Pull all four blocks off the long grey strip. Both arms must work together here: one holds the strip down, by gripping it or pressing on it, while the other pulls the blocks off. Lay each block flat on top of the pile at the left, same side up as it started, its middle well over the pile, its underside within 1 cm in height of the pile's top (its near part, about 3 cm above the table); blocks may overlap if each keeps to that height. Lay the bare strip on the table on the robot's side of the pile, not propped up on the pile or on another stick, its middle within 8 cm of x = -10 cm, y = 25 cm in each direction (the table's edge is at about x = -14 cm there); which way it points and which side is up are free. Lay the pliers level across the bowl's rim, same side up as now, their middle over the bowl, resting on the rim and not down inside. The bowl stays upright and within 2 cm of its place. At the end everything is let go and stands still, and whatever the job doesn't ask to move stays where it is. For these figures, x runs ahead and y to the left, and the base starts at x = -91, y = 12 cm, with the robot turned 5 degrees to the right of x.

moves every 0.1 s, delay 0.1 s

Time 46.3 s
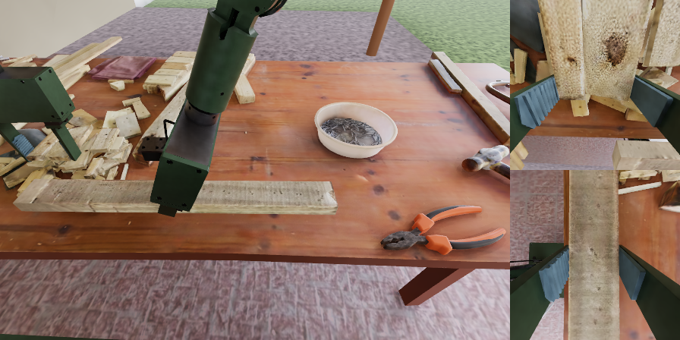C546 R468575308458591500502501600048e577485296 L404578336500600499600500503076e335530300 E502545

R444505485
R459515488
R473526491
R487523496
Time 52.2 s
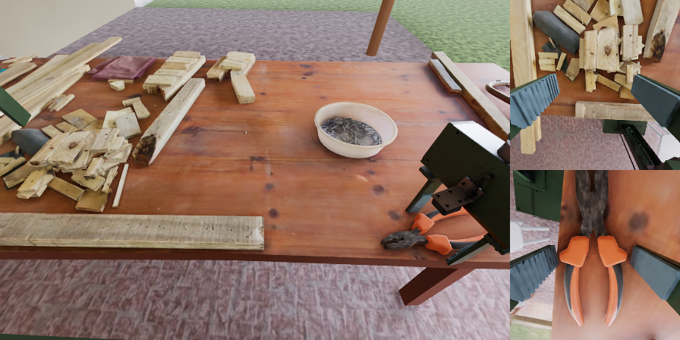C546 R571588300491600498479501598086e655499279 L401553328500597524600499504087e331519288 E502545

hold
R500500500500500500460
R500500500500500500460
R500500500500500499460
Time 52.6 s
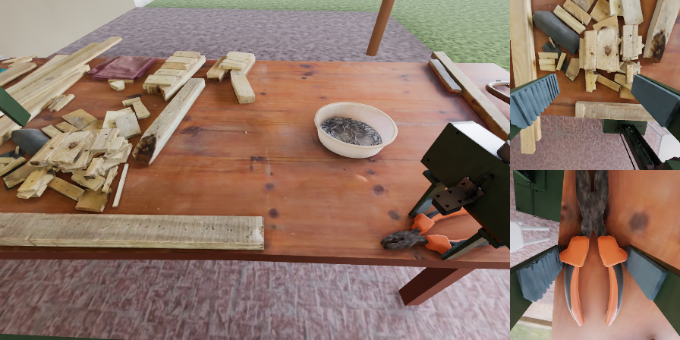C546 R571588300491600497479501598065e655499279 L401553328500597524600499504087e331519288 E502545

R500500500500500499460
R500500500500500500460
R500499500500500501460
hold
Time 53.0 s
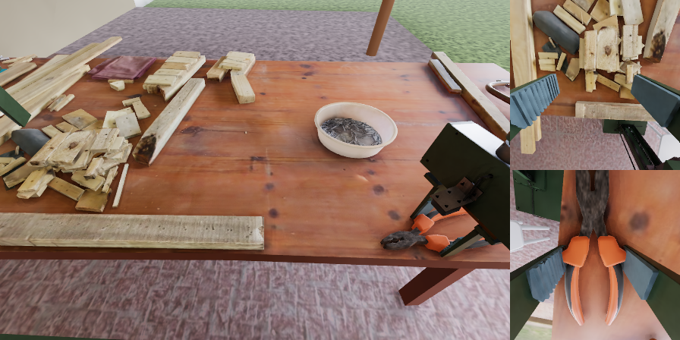C546 R571588300492600497479501598061e654499279 L401553328500597524600499504087e331519288 E502545

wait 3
R500495500
R500491500
R500480500
R500469500
R497459509
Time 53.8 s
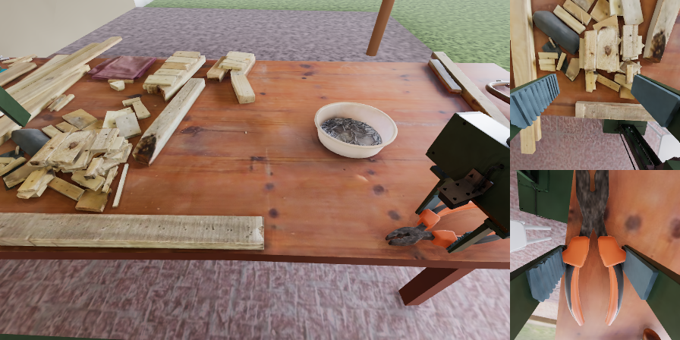C546 R571583300492600497479502598061e654497278 L401553328500597524600499504087e331519288 E502545

R494452518
R488469537
R484489552
R483498555
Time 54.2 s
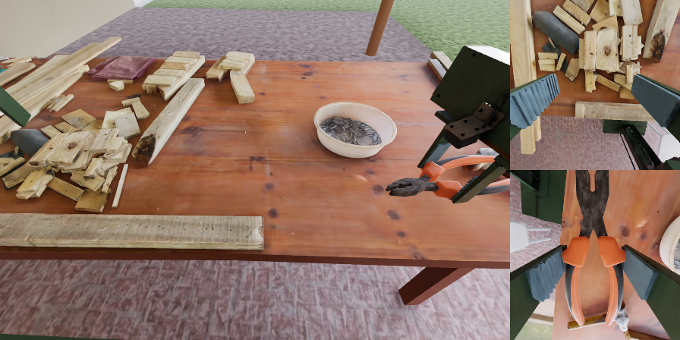C546 R567567312491600498479501598061e649494280 L401553328500597524600499504087e331519288 E502545

R483500555
R483501556
R482501556
R482501556
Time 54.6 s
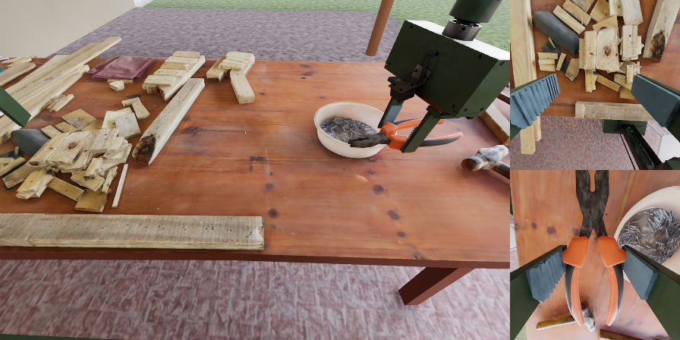C546 R560567337491600498479501598060e636496294 L401553328500597524600499504087e331519288 E502545

R483501555
R486506544
R488511534
R493513517
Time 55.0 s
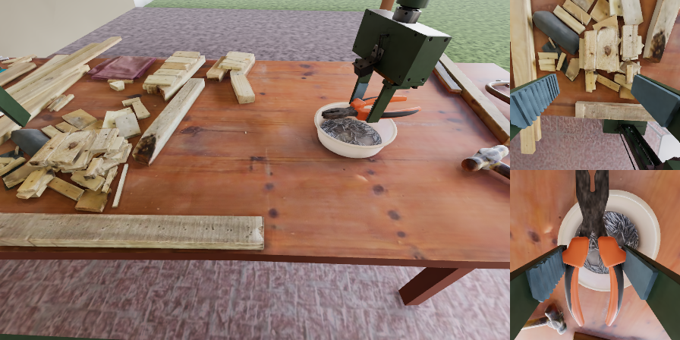C546 R554569359491600497479501598060e623501305 L401553328500597524600499504087e331519288 E502545

R498514504
R500507500
hold
hold
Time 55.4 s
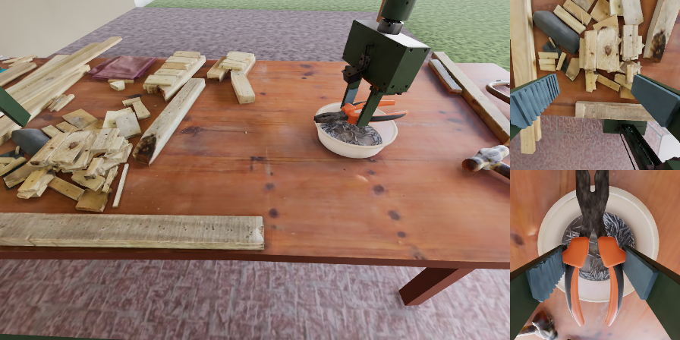C546 R553573361492600497479501598060e620504309 L401553328500597524600499504087e331519288 E502545

hold
R500503501
R499506503
R499508503
R499510503
R499509502
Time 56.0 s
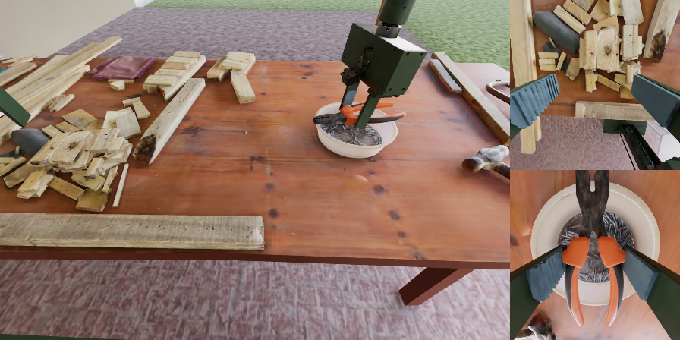C546 R552575362492600497479501598060e620505309 L401553328500597524600499504087e331519288 E502545

R500507500
R500504500
hold
hold
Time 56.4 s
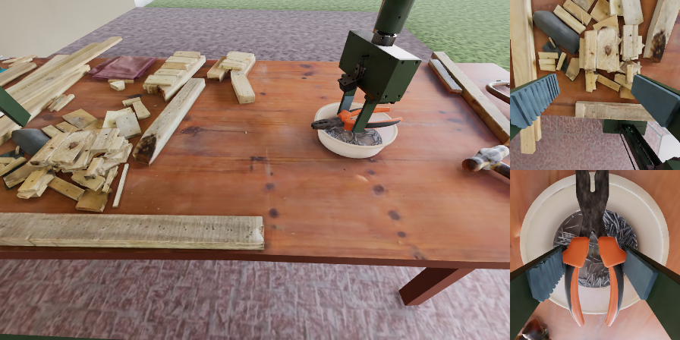C546 R552578363492600497479502598060e620506310 L401553328500597524600499504087e331519288 E502545

hold
R500500500500500500521
R500500500500500500521
R500500500500500500514
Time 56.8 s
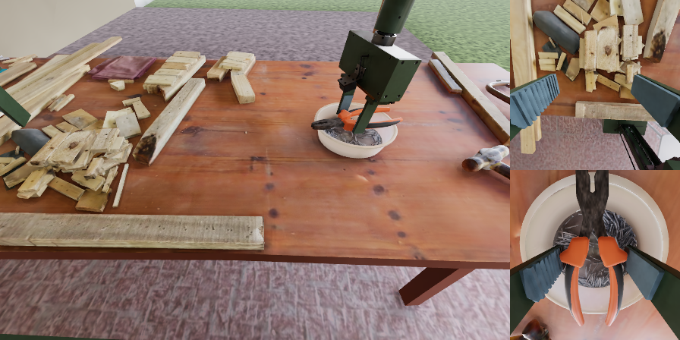C546 R552578363492600497479501598074e620506310 L401553328500597524600499504087e331519288 E502545

hold
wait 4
R500495500
R500489500
R502478498
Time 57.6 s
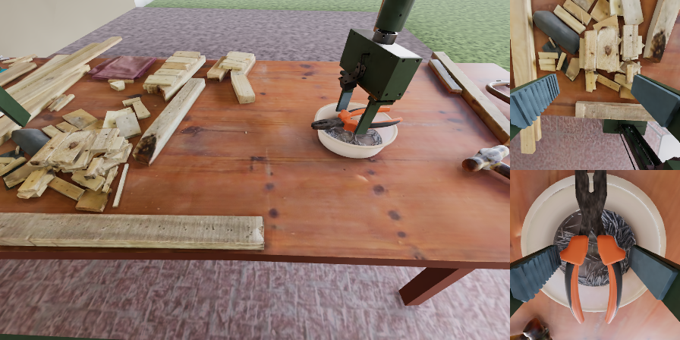C546 R553577363492600497479501598081e620505309 L401553328500597524600499504087e331519288 E502545

R505469496
R516465487499500505500
R527464478498500511500
R536471473497500513500
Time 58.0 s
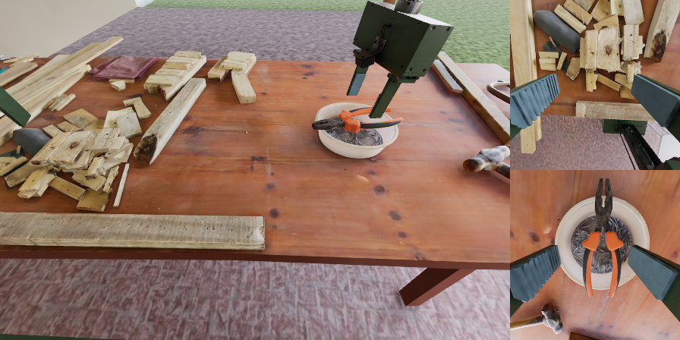C546 R556563358486599495479501598081e626502304 L401553328500597524600499504087e331519288 E502545

R540478470497501514500
R535483474498501512500
R528486479498500509500
R518491486499500506500
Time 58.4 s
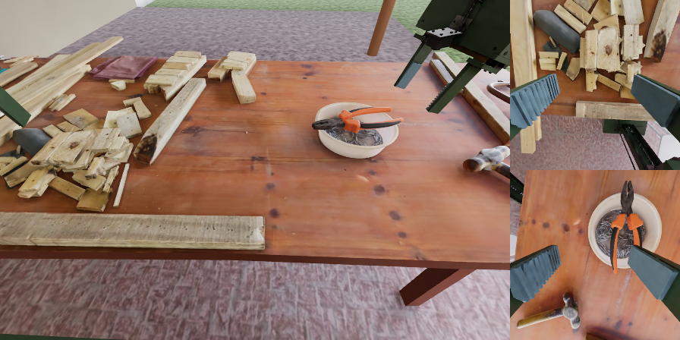C546 R572555347468595492479501598081e647504292 L401553328500597524600499504087e331519288 E502545

R511495492500500504500
R505497496
R501499499
hold
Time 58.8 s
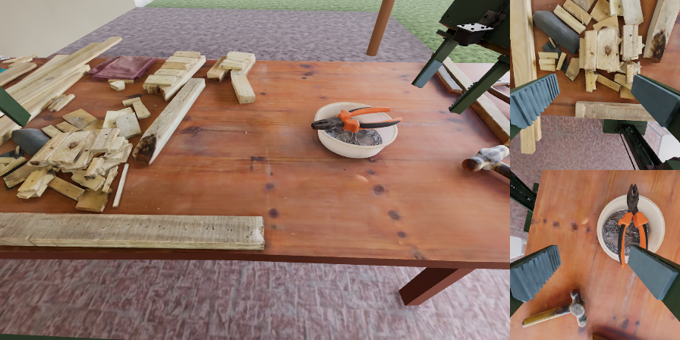C546 R576553343464593492479501598081e653506288 L401553328500597524600499504087e331519288 E502545

hold
hold
hold
hold
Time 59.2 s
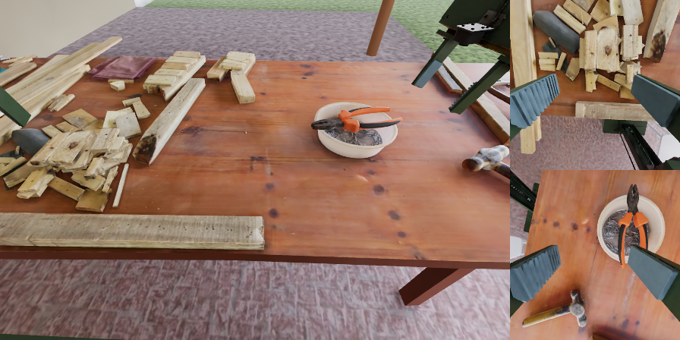C546 R576553343464593492479501598081e653506288 L401553328500597524600499504087e331519288 E502545

hold
hold
hold
hold
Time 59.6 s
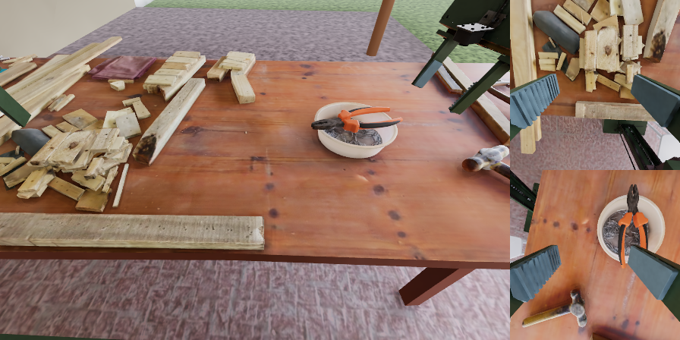C546 R576553343464593492479501598081e653506288 L401553328500597524600499504087e331519288 E502545

hold
hold
hold
hold
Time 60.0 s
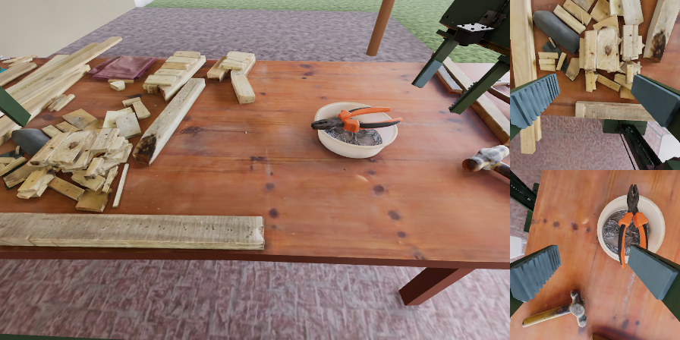C546 R576553343464593492479501598081e653506288 L401553328500597524600499504087e331519288 E502545

done
